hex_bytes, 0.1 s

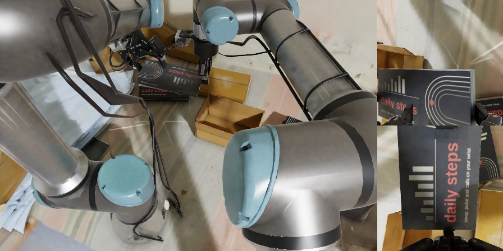R 55 515 681, 3 100 7, 22 -8 97, 1. L -116 495 712, 44 90 -4, -87 44 23, 88. Camera 702, 0 73 68, 100 0 0

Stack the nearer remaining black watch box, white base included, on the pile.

7BD7CA7C68027F2883FFF7E77B47F081083E86E013
